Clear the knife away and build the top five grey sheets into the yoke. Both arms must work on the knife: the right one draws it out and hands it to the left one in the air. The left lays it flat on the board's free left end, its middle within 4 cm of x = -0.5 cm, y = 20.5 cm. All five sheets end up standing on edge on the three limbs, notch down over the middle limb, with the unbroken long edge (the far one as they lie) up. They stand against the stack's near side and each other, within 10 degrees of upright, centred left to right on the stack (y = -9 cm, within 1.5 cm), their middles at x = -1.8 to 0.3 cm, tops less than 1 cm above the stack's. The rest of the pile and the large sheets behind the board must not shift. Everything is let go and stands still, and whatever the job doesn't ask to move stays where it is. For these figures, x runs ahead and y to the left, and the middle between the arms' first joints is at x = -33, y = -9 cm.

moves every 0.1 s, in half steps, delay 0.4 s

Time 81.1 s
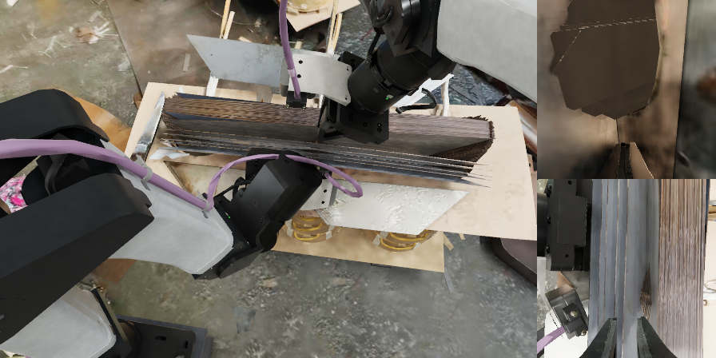C567 R505614317453588502510504599012 L490637321513558580487581443000

R519490504504502491500 L506482512506496492500
R516490505505502494500 L506482512508496493500
R512490504505502494500 L506482512508496493500
R512490504505502494500 L506482512506496492500
R512492504505502494500 L506482512506496492500
R510490503504502495500 L506482512508496493500
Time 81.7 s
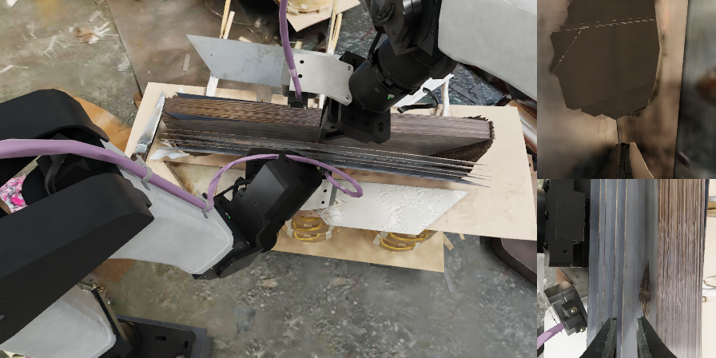C567 R506614317455589502511504599012 L490637321513558580487581443000

R510492503504502495500 L506482512508496493500
R510492503504502495500 L506482512506496492500
R510492503504502495500 L506482512506496492500
R510492503504502495500 L506482512508496493500
R512492501504502495500 L506482512508496493500
R509492502 L506482512508496493500
R507494500 L506482512506496492500
R506498499 L506482512506496492500
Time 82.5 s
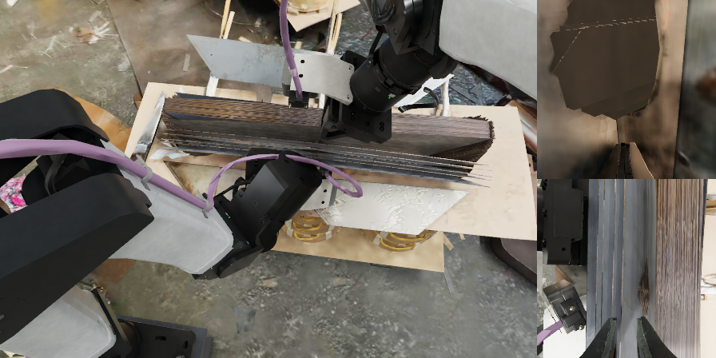C567 R506613317455589502511503599012 L490637321513558580487581443000

R504500501 L506482512506498492500
R504500501 L506482512508496493500
R504500501 L506482512506496492500
R504500501 L506482512506496492500
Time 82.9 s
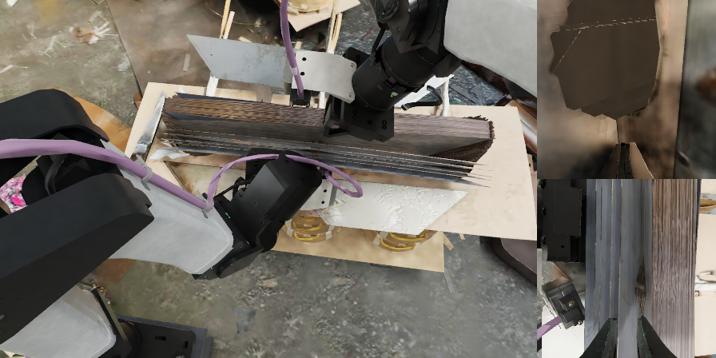C567 R507612318456590504511501599012 L490637321513558580487581443000

L506482512508496493500
R504500501 L506482512508498493500
R517506480512500497500 L506482512506496492500
R528510459525500496500 L506482512506496492500
R540516440535500496495 L506482512508496493500
R539514447542498497495 L506482512506498492500
R534518468547498497492 L506482512506496492500
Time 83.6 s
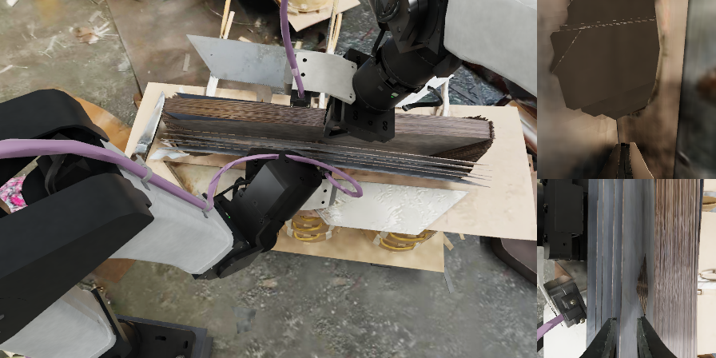C567 R507613317457590504512502599012 L490637321513558580487581443000

R531526476547498497500 L506482512508496493500
R520534493535498496500 L506482512508496493500
R514540505524500498500 L506482512506496492500
R503544522516500499500 L506482512506496492500
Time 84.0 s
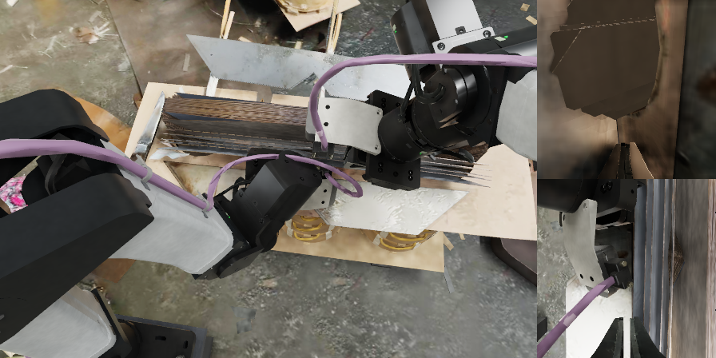C567 R514614304458589516512488599002 L490637321513558580487581443000

R500554520510500500500 L506482512508496493500
R500556520506500499500 L506482512508496493500
R500556520 L506482512506496492500
R501538528 L506482512506496492500
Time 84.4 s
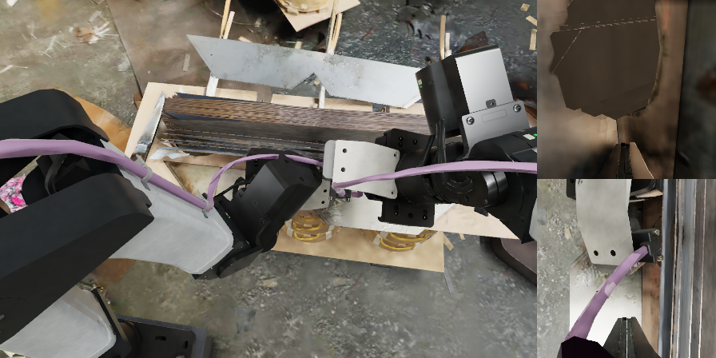C567 R517619299459587528511474596000 L490637321513558580487581443000

R502524534 L506482512508496493500
R504512535 L506482512508498493500
R501502538 L506482512506496492500
R499494542506498502500 L506482512506496492500
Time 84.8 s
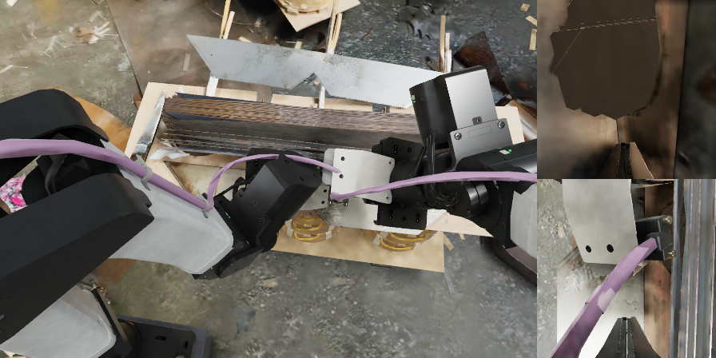C567 R517626301459586530511473596000 L490637321513558580487581443000

R499496539 L506482512508496493500
R499500534 L506482512508498493500
R500500533 L504482511508498493500
R499500534 L504482511508498493500
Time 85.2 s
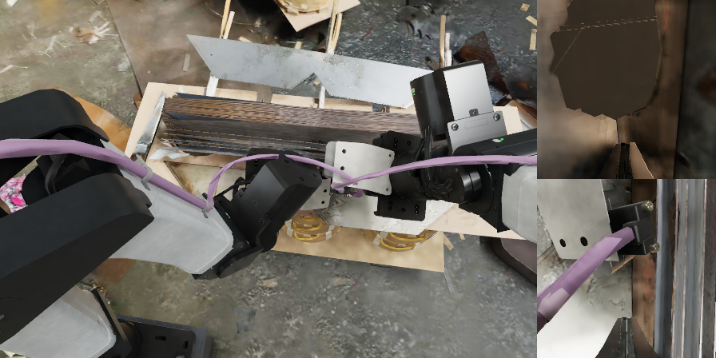C567 R519627304460587530512472595000 L490637321513558580487581443000

R500500537 L504482511508498493500
R500502537 L506484509506498495500
R498504536 L504484508506498495500
R499504532 L504486508506498495500
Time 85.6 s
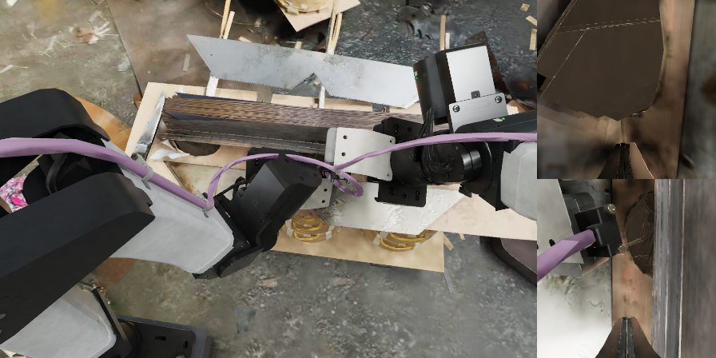C567 R519626308460586531512472595000 L490637322513558581488582443000

R501502536507498500500 L504486508504498495500
R501502538507498500500 L504486508504498495500
R500502537507500500500 L502486507504498495500
R500502540507500500500 L502488507504498495500
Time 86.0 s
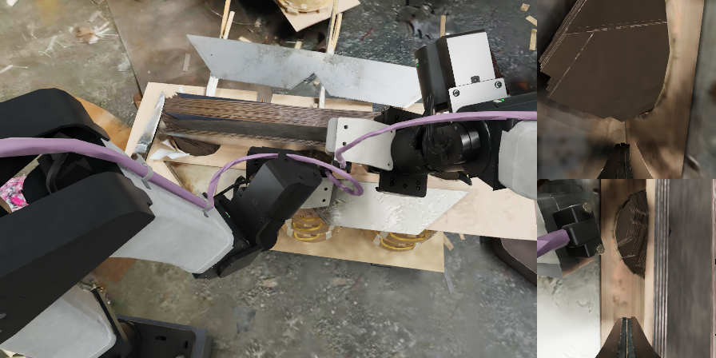C567 R519626311459587529511474596000 L490637322513557581489582444000

R501502538507500500500 L502488507505498496500
R501504536507500500500 L502488504504498495500
R500506527507498500500 L502488504
R498508519 L502490504
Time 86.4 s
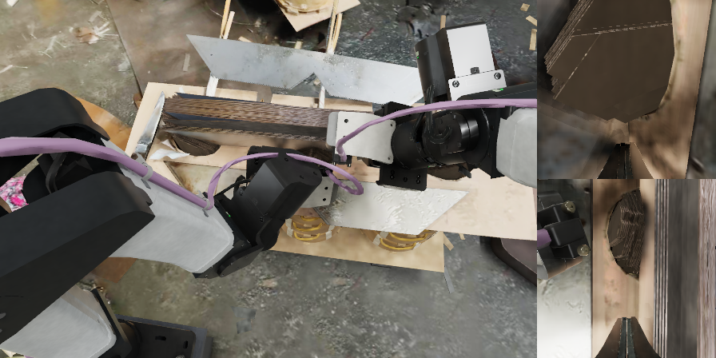C567 R520625313459587528511474596000 L490636322513557581489582444000

R497508518 L500490503
R498508516 L500490503
R496508515 L500490503
R498508516 L500490503
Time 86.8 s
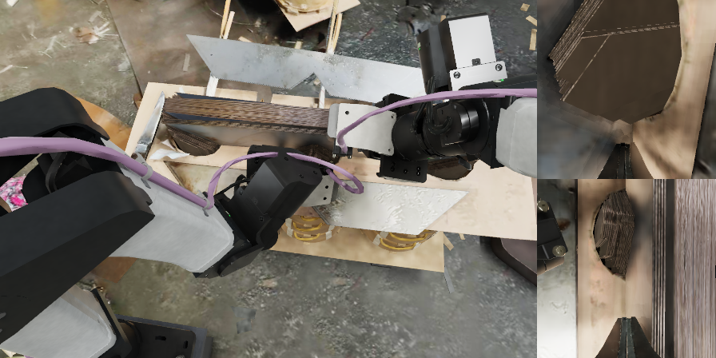C567 R520625315459586530511472595000 L490636322513557581489582444000

R498508516 L500490503
R498508516 L500490503
R496508515 L500492503
R496508515 L500492503
R498508513 L500492503
R497506510 L500492503
R497506510 L500492503
R498508509 L500492503
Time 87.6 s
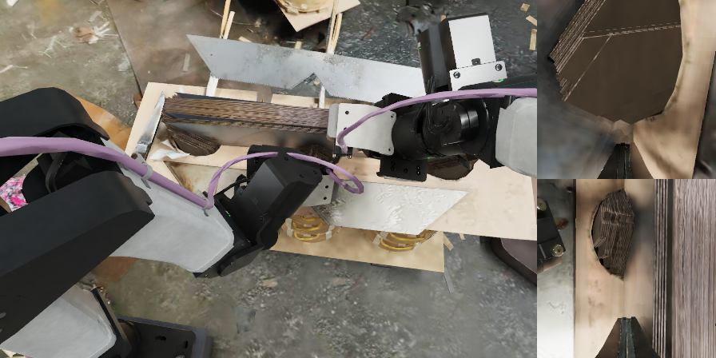C567 R520625316459586530511472595000 L490636322513556581490583445000

R498508509 L500494503
R498508506 L500494503
R498508506 L500496503
R498508506 L500496503
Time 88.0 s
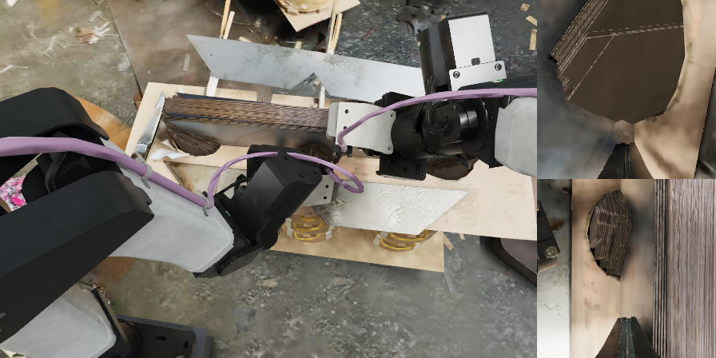C567 R520625316459586531511471595000 L490636323513556582490583445000

R496508505 L502496501
R496508505 L500496503
R496508505 L500496503
R496508505 L500496503
R496508505 L502496501
R496506505 L502496501
R496504505 L502496501
R496504505 L500496503
R498502506
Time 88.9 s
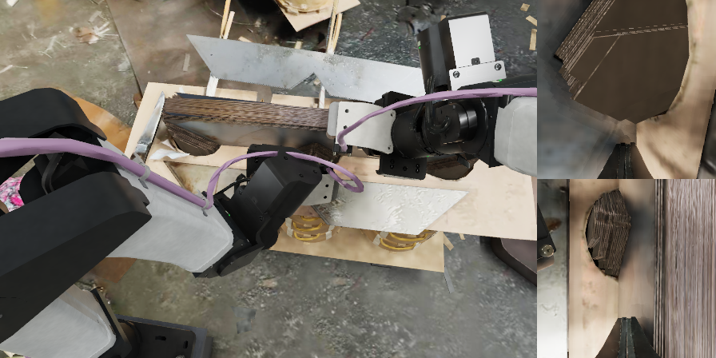C567 R520625317459586531511470595000 L490636323513556582490583445000

R498502506
R498502506
R498502506
R498502506
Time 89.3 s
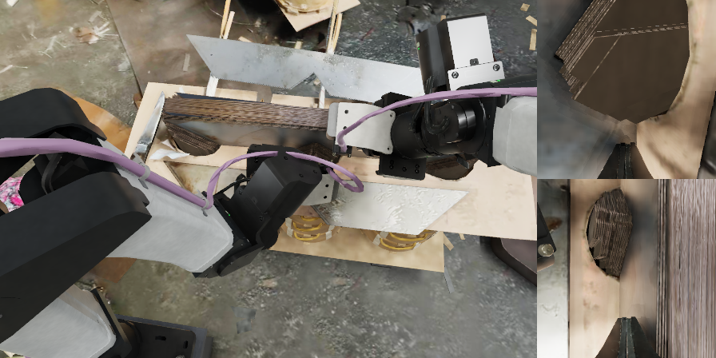C567 R520626317459586531511471595000 L490636323513556582491583445000

R498500506
R498500506
R498498506
R498498506
R498496506 L498494483
R498496506 L494490465
R498496506 L484472448500500500514
R498498506 L475468434494500505509
R498498506 L459480427479502514540
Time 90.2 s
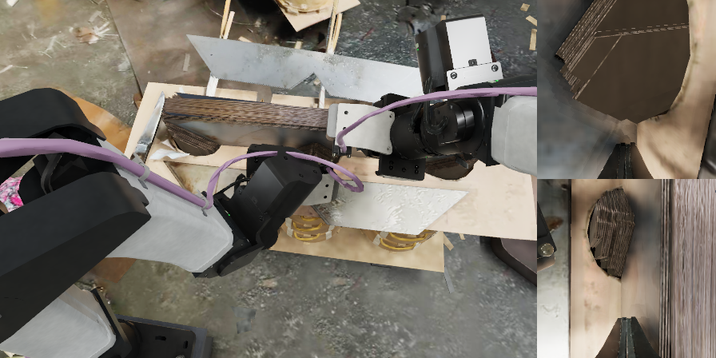C567 R520626316459586530511472595000 L490635323514556582491583445000

R498496506 L447500433470502523534
R502500504 L450512440468502523520
R506504505 L462516447469504522500
R506504505 L465534449467506528500
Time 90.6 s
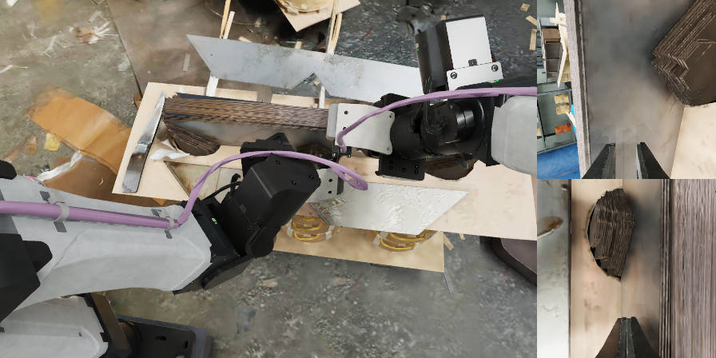C567 R520626316459586530511472595000 L491624321517548586500587451011

R506504505 L470552453468508529500
R506504505 L477560458471510526500
R506504505 L483560462475510524500
R504504498 L491554466477510520500
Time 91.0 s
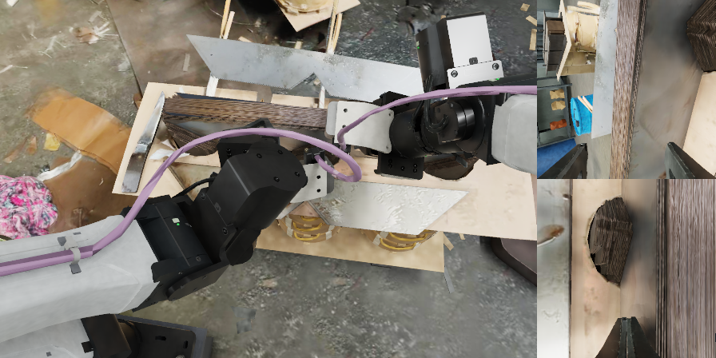C567 R519625317457585530511472595000 L486613316516551585502586448045

R502502491 L492550467480508517500
R501502486 L493548470480508517500
R503502480 L493546472481508516500
R502498481 L493544472481508516500
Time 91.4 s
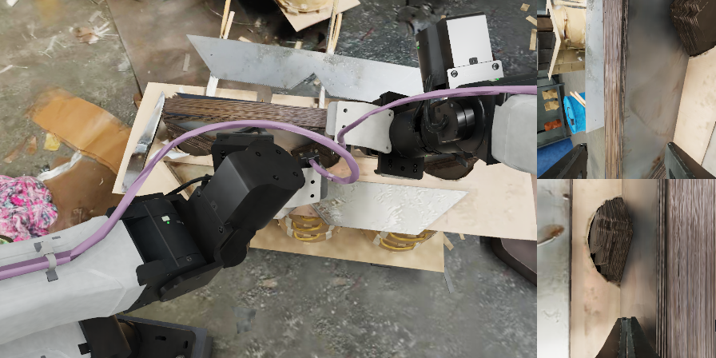C567 R519625317457585530511472595000 L484614314514555582498583444045

R499494474 L496544472481508516500
R496492469 L496544472481510516500
R494494468 L496544472484510515500
R493496470495500504500 L496544472482510517500
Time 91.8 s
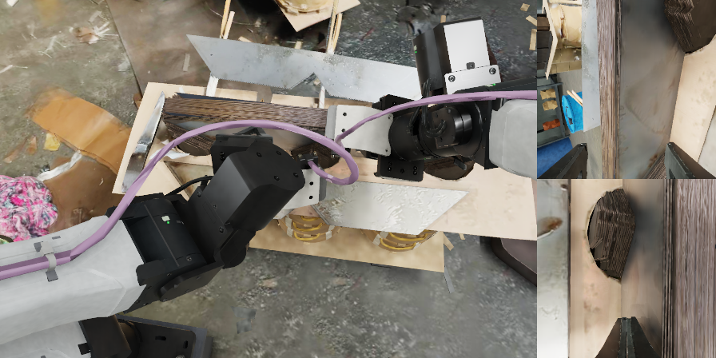C567 R520627316459586531511470595000 L484614314513556582498582443045

R493498472495500504500 L496544472482510517500
R495500474492500504500 L494544471482508517500
R495500474492500504500 L494544471484508515500
R495500474492500504500 L493544472484508515500
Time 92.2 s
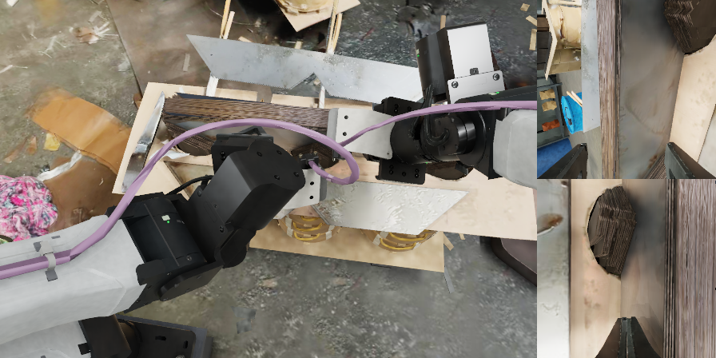C567 R520626316460585534510468594000 L484614314513557581498582443045

R495500474492500504500 L493544472484508515500
R495500474492500504500 L493544472482508517500
R495500474492500504500 L493544472482508517500
R494500478493500502500 L493544472484508515500
R495500484495500504500 L493544472484508515500
R494502491 L493544472482508517500
R496502492 L493544472484508515500
R496500495 L493544472484508515500
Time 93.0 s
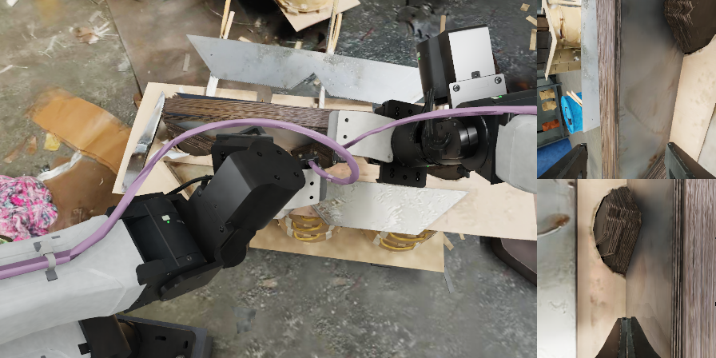C567 R520626314460586533511469594000 L484614314513557581498582443045

R495500496 L493544472484508515500
R495498496 L493544472484508515500
R495498496 L493544472482508517500
R495498496 L492542474484508515500
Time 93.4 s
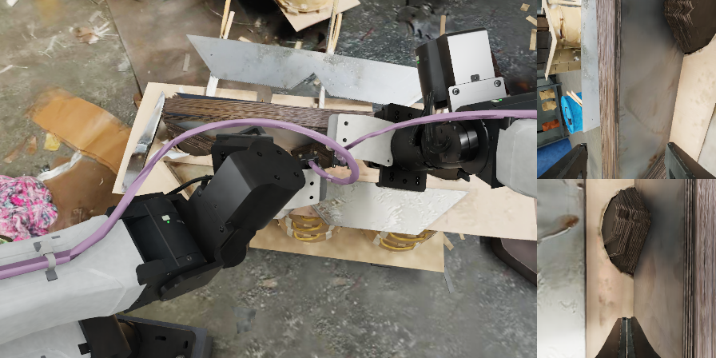C567 R520626313460586532511470595000 L484614314513557581498582443045

R495500496 L491538478485506514500
R495500496 L492534484489504512500
R497500498 L492532484489504512500
L492530484489504512500
L492530484490504510500
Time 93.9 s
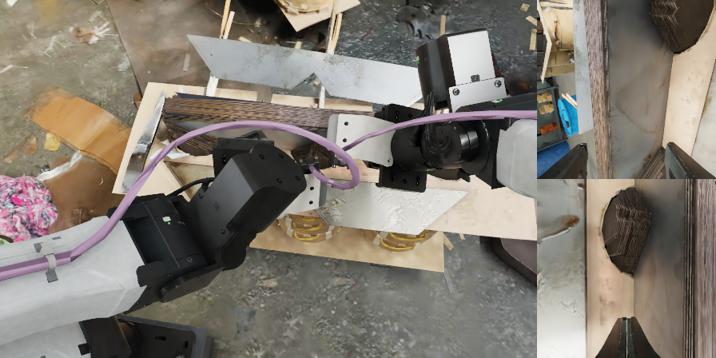C567 R520626313460586532511470595000 L484616313514559580495581441045

L492530484490504510500
L492530487490502510500
L492530487492502511500
L492528487492504511500
L492528487492504511500
L492526487492504511500
L492526487492504511500
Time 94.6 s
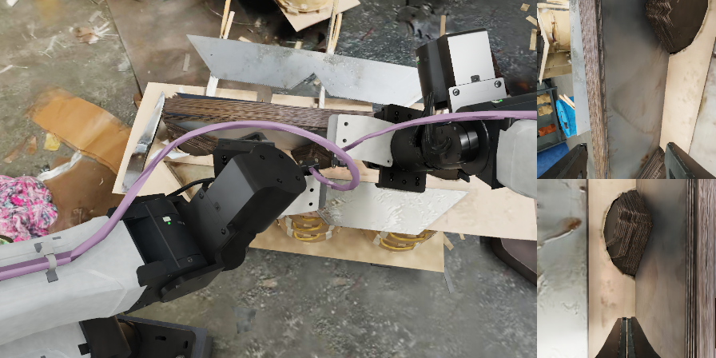C567 R520626313459586532511470595000 L484616312514560579495580441045

L492526487492504511500
L492526487492504511500
L492526487492504511500
L492526487493502510500
L494522488494502508500
L494514491495502506500
L494510495
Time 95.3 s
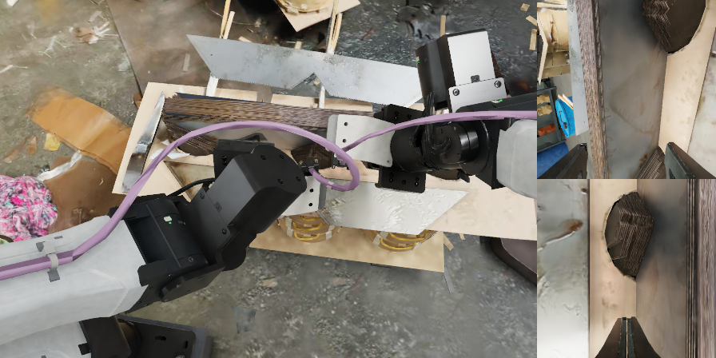C567 R519626313459586531511470595000 L484617312513560579494580440045

L494510495
L495508496
L495508496
L495508496
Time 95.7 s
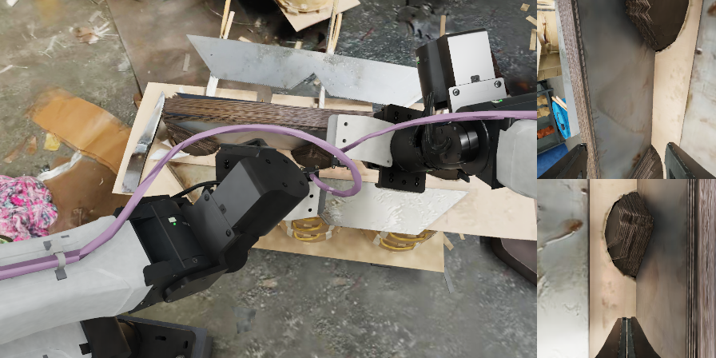C567 R519626313459586531511470595000 L484619311512562577491578438045

L495508496
L495508496
L495506496
L495506496
L497506498
L497504498
L498504499
R502476494 L498504499
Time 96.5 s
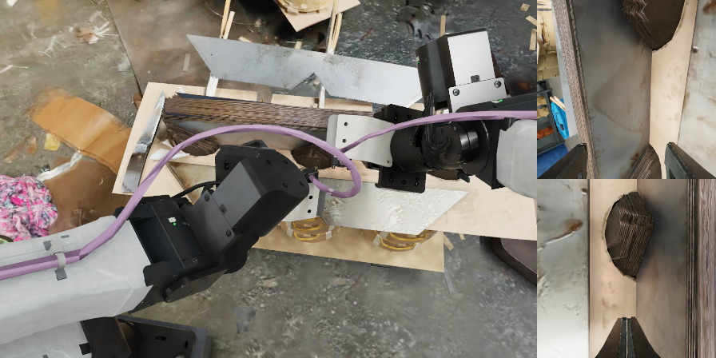C567 R519626313459586531511470595000 L484619311512563577491578438045

R502450487 L498504499
R505428484496500502514 L498504499
R506414489492500504509
R508420489478498509523
R512434481462498511515
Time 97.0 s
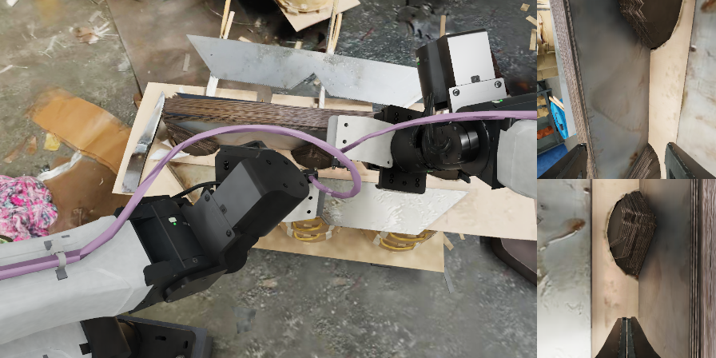C567 R519625311459586530511472595000 L483619311512563577490578438045

R514444471452498514529
R510454463444496515520
R505476459453496513510
R500488463468496509500
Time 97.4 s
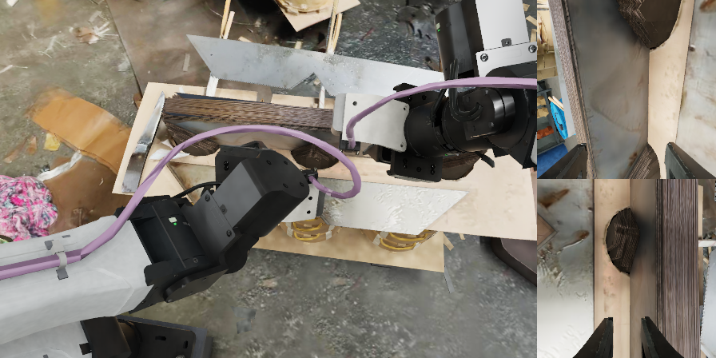C567 R520614311458586529512473596016 L483619311512563577490578438045

R497500468481496506500
R497500480488496503500
R496500492492498504500
R497500498495498504500
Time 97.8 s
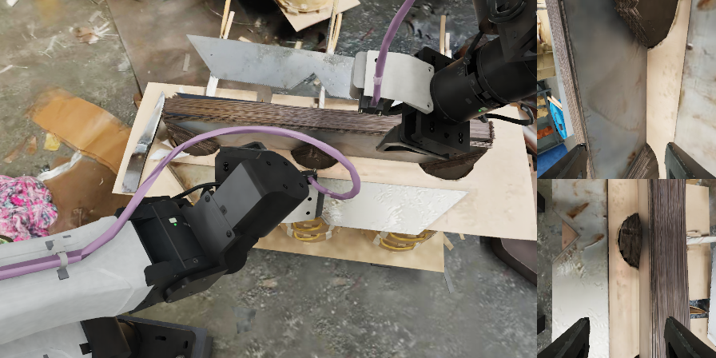C567 R523605312453587513514492599044 L483620311512563576490577437045

hold
hold
hold
hold
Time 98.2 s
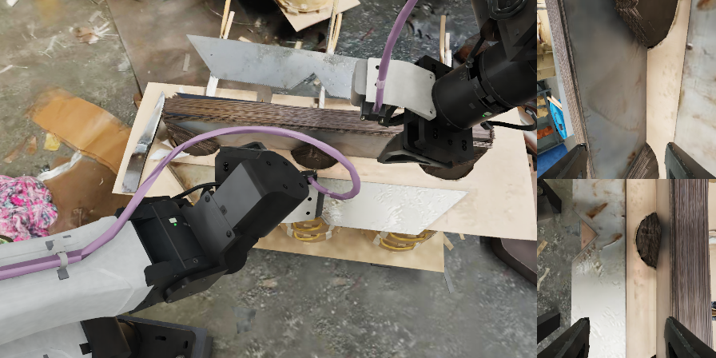C567 R523605308451587507512499599044 L483620311512563576490577437045

hold
R500496503
R502496501
hold
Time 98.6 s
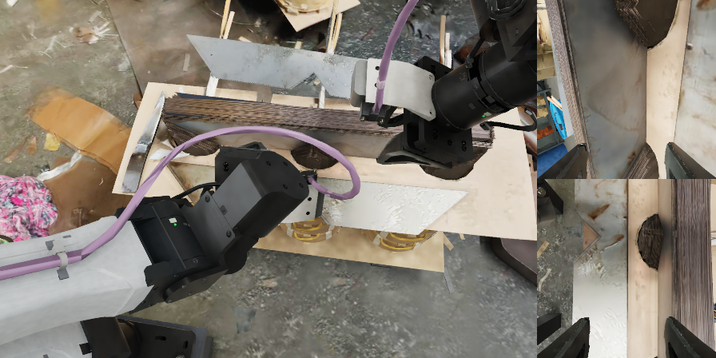C567 R522605308451587506512500599044 L483620311512563576490577437045

hold
hold
hold
hold
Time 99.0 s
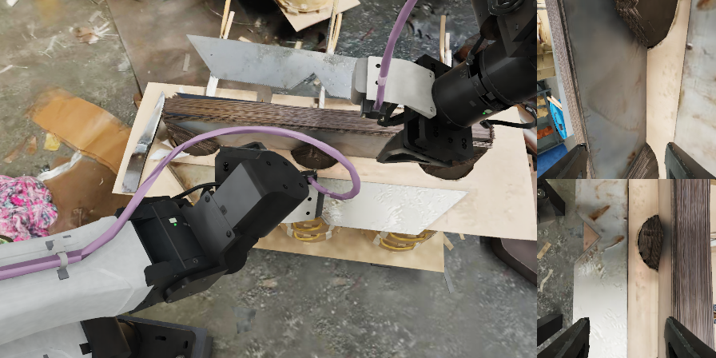C567 R522605308450586505511501599044 L483620311512563576490577437045

hold
hold
hold
hold
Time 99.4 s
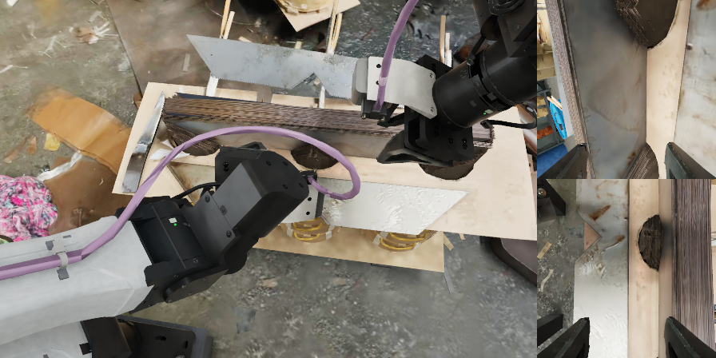C567 R522605308450586505511501599044 L483620311512563576490577437045

done
